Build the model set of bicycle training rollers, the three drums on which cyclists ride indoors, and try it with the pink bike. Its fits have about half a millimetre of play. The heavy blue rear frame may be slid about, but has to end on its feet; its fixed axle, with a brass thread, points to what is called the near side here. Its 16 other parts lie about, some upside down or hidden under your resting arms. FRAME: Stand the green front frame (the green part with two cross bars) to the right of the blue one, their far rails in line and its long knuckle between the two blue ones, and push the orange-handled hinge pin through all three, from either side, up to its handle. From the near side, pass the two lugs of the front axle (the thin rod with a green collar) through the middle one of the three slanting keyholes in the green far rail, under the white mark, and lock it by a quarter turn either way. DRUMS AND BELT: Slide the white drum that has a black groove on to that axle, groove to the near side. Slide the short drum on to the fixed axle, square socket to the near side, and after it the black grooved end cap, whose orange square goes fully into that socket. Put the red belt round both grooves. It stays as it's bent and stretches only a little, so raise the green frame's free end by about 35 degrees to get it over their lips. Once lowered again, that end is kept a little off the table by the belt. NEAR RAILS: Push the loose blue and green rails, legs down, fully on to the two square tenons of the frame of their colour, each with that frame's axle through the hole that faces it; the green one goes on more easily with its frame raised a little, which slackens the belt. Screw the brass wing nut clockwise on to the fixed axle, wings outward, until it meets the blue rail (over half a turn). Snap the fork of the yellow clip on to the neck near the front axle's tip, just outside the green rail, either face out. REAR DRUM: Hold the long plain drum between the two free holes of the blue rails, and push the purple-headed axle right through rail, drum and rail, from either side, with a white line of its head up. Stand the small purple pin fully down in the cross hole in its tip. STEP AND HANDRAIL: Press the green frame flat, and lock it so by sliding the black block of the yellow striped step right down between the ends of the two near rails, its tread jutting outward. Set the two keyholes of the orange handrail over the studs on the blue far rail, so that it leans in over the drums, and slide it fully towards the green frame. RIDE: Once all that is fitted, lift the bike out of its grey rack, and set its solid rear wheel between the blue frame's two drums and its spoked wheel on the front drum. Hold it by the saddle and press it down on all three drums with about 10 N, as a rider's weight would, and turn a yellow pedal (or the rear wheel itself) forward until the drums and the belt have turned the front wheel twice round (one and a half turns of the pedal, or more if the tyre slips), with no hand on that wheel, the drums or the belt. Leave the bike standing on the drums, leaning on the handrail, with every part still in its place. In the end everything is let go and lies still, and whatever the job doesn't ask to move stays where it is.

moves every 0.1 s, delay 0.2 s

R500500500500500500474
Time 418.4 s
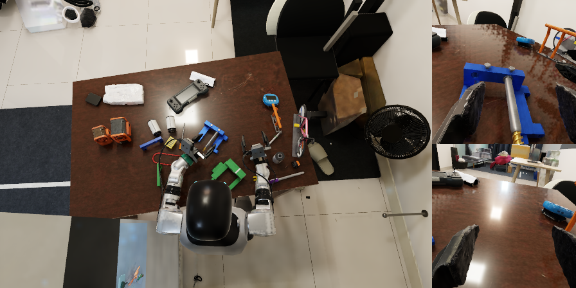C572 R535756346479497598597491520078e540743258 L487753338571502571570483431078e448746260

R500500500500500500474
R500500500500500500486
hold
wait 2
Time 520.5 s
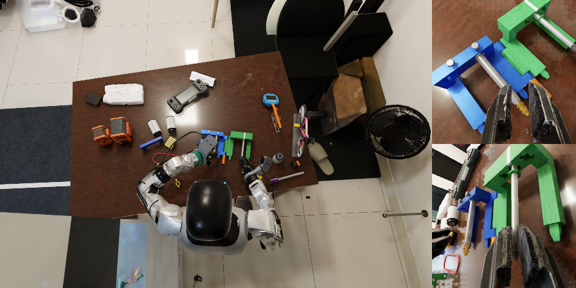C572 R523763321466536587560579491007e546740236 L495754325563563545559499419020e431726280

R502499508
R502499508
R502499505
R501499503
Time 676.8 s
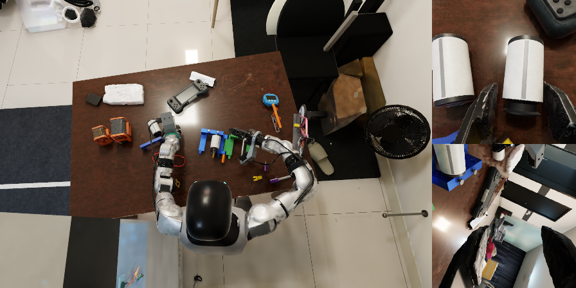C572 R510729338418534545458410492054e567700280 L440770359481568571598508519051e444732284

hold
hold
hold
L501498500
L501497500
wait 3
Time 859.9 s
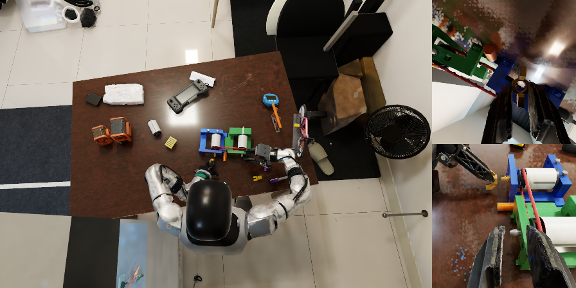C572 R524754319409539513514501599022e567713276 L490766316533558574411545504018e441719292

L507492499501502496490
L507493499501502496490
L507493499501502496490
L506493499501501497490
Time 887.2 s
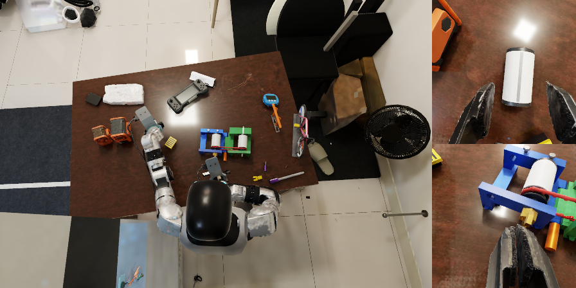C572 R490760317475548584596500529000e546737272 L422760356471580553588499548058e443724291

R500497512
R502495508
R503494505
R504493502
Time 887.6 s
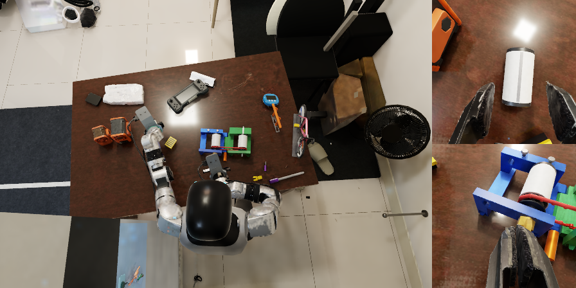C572 R490760320475549584596500529000e547736273 L422760356471580553588499548058e443724291

R503493501
R504495501
R504497500
R505498500
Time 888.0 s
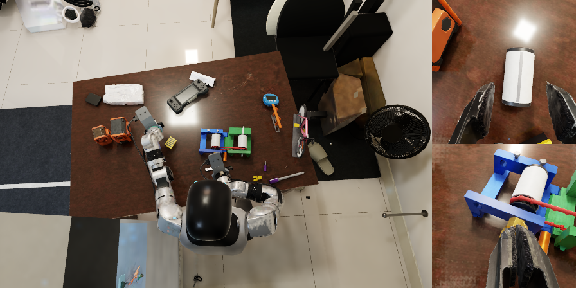C572 R493759321475548584596499528000e549735273 L422760356471580553588499548058e443724291

R504498500
R504500501
R503501501
R503501501
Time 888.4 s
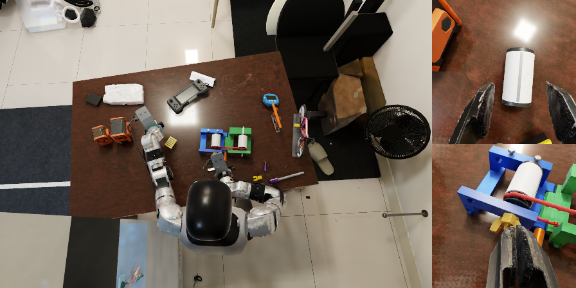C572 R495760320475549584596500529000e551734272 L422760356471580553588499548058e443724291

R503503501
R502504501
R501505501
R500506501
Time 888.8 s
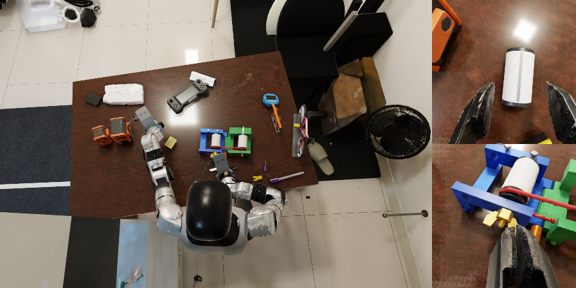C572 R497762320475549584596500528000e552734271 L422760356471580553588499548058e443724291

R499506501
R499505500
R498503499
R497503498
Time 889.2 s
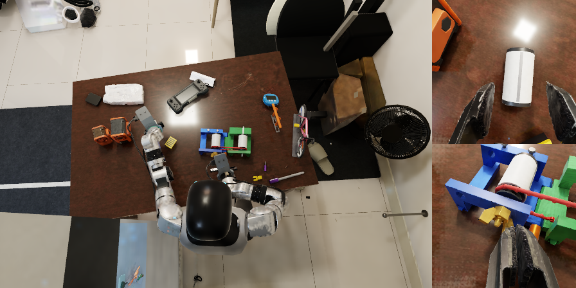C572 R497763321475547585596501528000e552734270 L422760356471580553588499548058e443724291

R497503497
R497502497
R497502497
R497502497
R497502497
R497502497
R497502497
R497502497
R498502498
R498502498
R498502498
R498502498
R498502498
R498502498
R499502499
R499501499
R499501499
R499501499
R498501499
R498501498
R499501499
hold
R498502499499499501500
R498503499498498500500
R497505498497497500500
R496506498497496500500
R497505498497497501500
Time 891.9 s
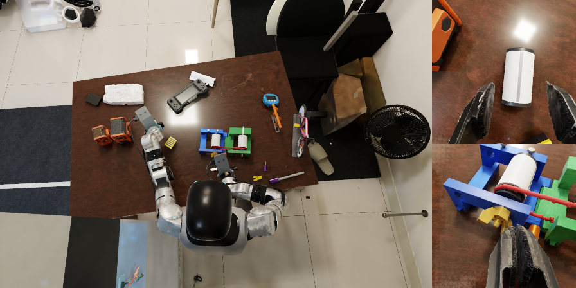C572 R497763321475547585596500528000e552734270 L422760356471580553588499548058e443724291

R497505498497497500500
R497505498497498500500
R497505498497498500500
R497505498497498500500
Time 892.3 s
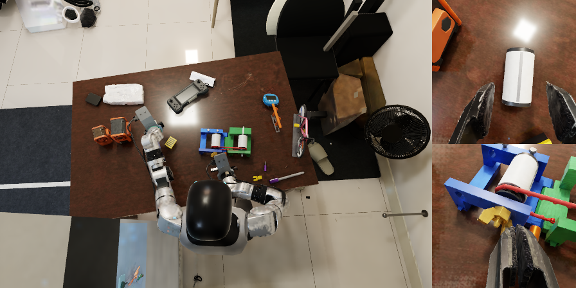C572 R497764322474547584596500529000e553734270 L422760356471580553588499548058e443724291

R497505498497498500500
R497505497498498500500
R497505497498498500500
R498505498
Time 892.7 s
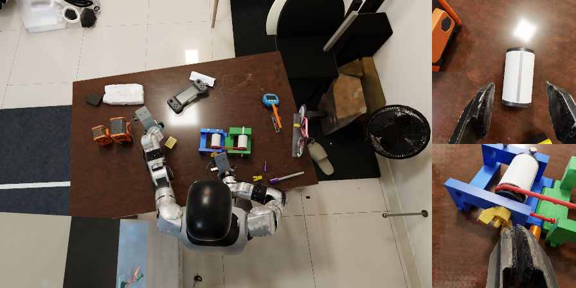C572 R497764322474547584596501529000e553734270 L422760356471580553588499548058e443724291

R498504498
R498504498
R498504498
R498505497
R498505497498498499500
R498504498
R498501497498498499530
R498499495497499499530
R498494487497498501521
R497490479497497502505
R503489476498495501500
R513483483502496500500
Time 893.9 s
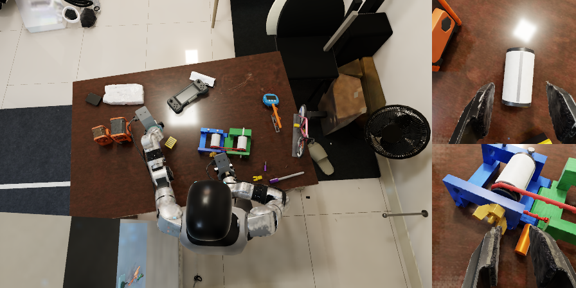C572 R496764316471552580594501533029e555733270 L422760356471580553588499548058e443724291

R518488488501489498500
R518491493500485497500
R519494496499482497500
R517494497498481498500
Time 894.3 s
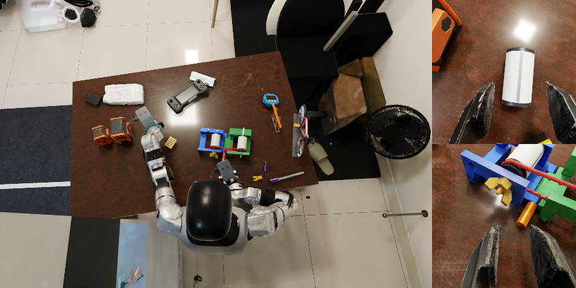C572 R503762311465555576590497544029e562727267 L422760356471580553588499548058e443724291

R518494498499482499500
R517493499499482499500
R517493500500482498500
R519493502501481497500
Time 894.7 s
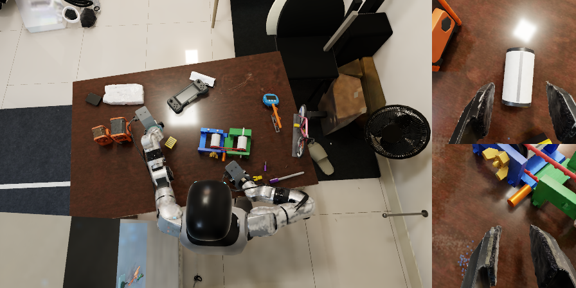C572 R509763307453561563578497562029e571716265 L422760356471580553588499548058e443724291

R520494502502481497500
R522494503502481497500
R521494503502481497500
R522494503502481496500
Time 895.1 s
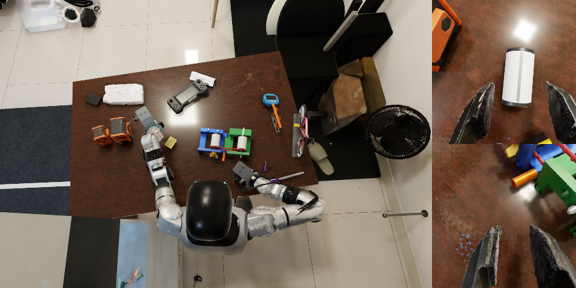C572 R517764304441566546559497581029e575705262 L422760356471580553588499548058e443724291

R523495502502481495500
R525496502502481495500
R525496503502481495500
R526496503502481495500
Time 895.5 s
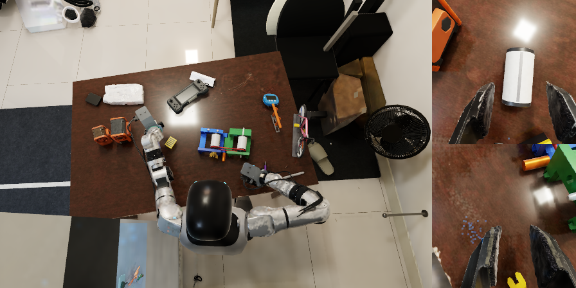C572 R525764301435570528537498593029e575701262 L422760356471580553588499548058e443724291

R527496503502481494500
R527496503502482494500
R525496504502483495500
R521496504502485496500
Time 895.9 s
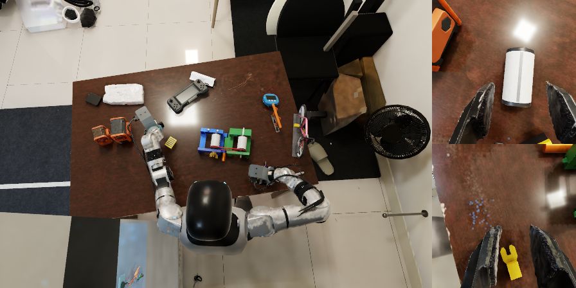C572 R532765299434574511517500599029e575700262 L422760356471580553588499548058e443724291

R518495506503488497500
R512494508504493498500
R510494509504494499500
R509494509504494499500
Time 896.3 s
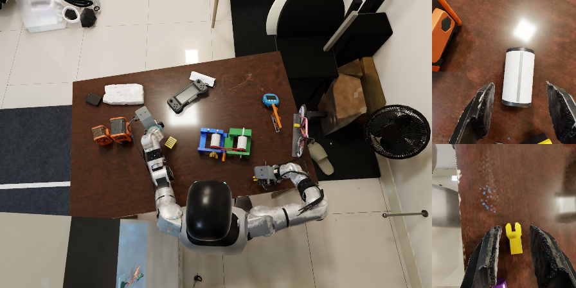C572 R538766297437577497499503600029e575701264 L422760356471580553588499548058e443724291

R510494509504494498500
R511493509505494498500
R511493509505494499500
R509494509505495499500
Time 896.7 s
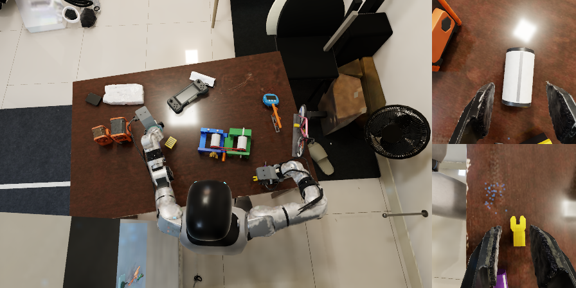C572 R540766295438578490490505599029e574702265 L422760356471580553588499548058e443724291

R506494510505498500500
R503493511505500500500
R502493511505500500500
R502493511505501500500
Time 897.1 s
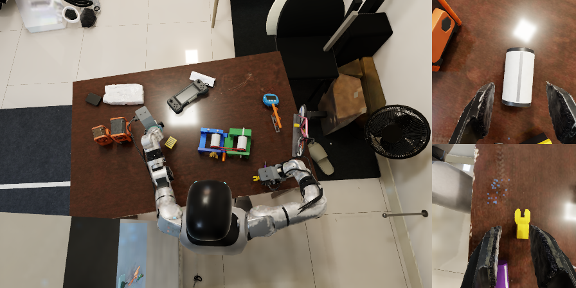C572 R543766295440579486484505599029e574703266 L422760356471580553588499548058e443724291

R502493511505501500500
R502493511505501500500
R502493512505501500500
R502493512505501500500
R502493511505501500500
R502494511505501500500
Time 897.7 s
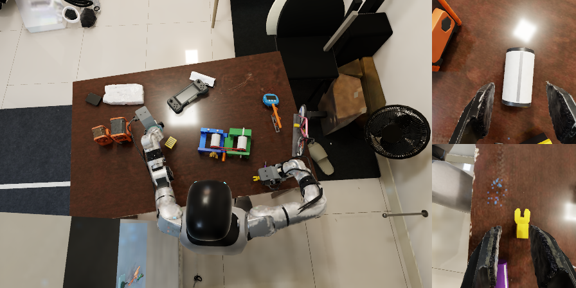C572 R543766295440579486484505599029e574703266 L422760356471580553588499548058e443724291

R502494511505502500500
R502494511505502501500
R502493511505501501500
R502493511505501501500
R502493511505502501500
R501493511505502501500
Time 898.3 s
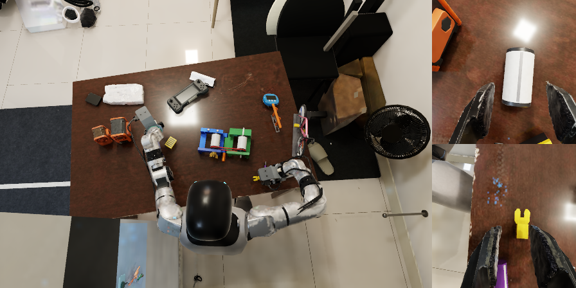C572 R543766295440579486483505598029e574703266 L422760356471580553588499548058e443723291

R501493511505502501500
R503490517505501501500 L499506501
R505487523505501500500 L498512502
R505487523505502500500 L497517503
R504489518505502501500 L495517502
R502492514504502501500 L496511501
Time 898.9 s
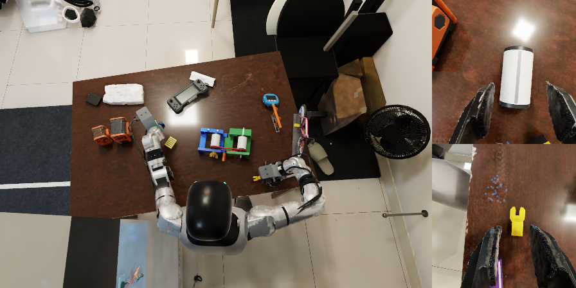C572 R543765297441579485482505598029e574703267 L422763356472580553588498548058e443723291

R501493512505502501500 L497508501
R500493509505502501500 L497507502
R501493509505502501500 L497506501
R502495507505502501500 L497506500
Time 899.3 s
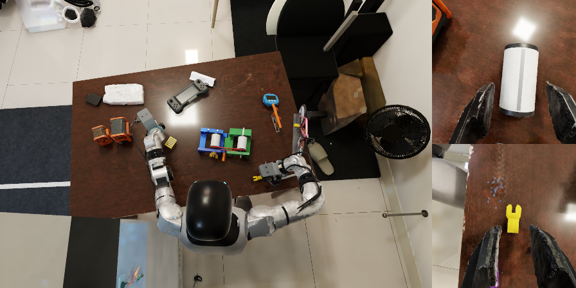C572 R544765298441579485482506598029e573704268 L422767357472580553588498548058e443723291

R502496506505502501500 L496505500
R502497504505502501500 L497503500
R502497504505501500500 L498501500
R502497503505501500500 L498499501
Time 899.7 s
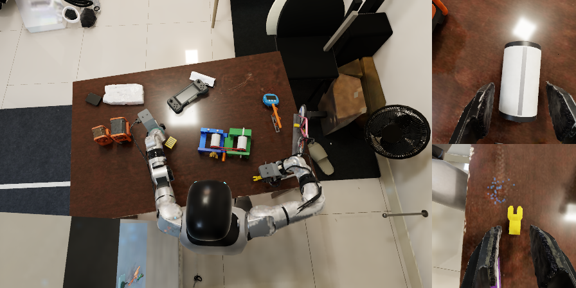C572 R543765297440579486483505598029e574704267 L421769357472580553588498548058e443722292

R502497503504501500500 L498500500
R503496505504501500500
R503496507504501500500 L498499500
R503495508505502500500 L498499500
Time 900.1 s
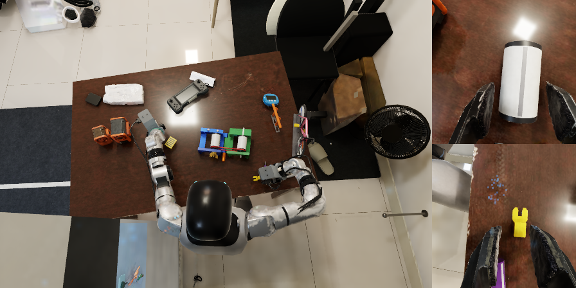C572 R543766296440579486483505598029e574703266 L421769357472580553588498548058e443722292

R503495508504502500500 L498499500
R503495508504502500500 L498500500
R503495508504501500500 L498500500
R503495509504501500500 L498499500
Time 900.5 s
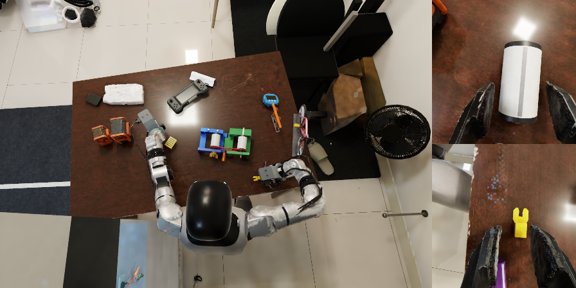C572 R543766295440579486483505598029e574703266 L421769357472580553588498548058e443722292

R503495508504501500500 L498499500
R503495509504502500500 L498499500
R502495509504501500500 L498499500
R503495509504502500500 L498499500
R503495509504502500500 L498499500
R503495509504502500500 L498499500
R503495509504502500500 L498499500
R503495509504501500500
R502495508504501500500
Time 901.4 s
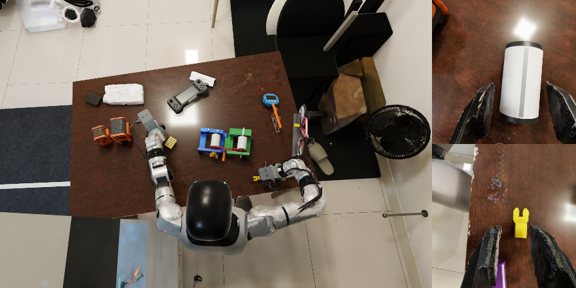C572 R543766295440579486483505598029e574703266 L421769357472580553588499548058e443722292

R502495508504501500500
R501495507504501501500
R502495507504501500500
R502495507504501500500
R502496507503501500500
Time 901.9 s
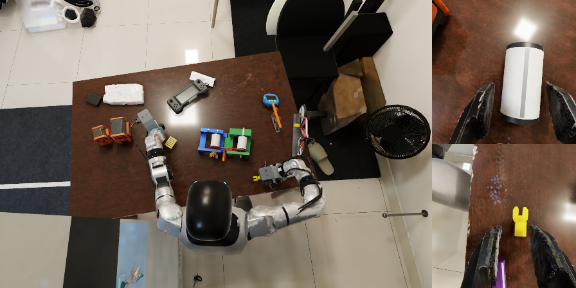C572 R543766296440579487483504599029e574703266 L421769357471580553588499548058e443722292

R502496507
R502496507
R501496507503501500500
R500495507503501501500
R500495507503501501500
R501494512503501500507
R501493517503500501507
R501496516503501501500
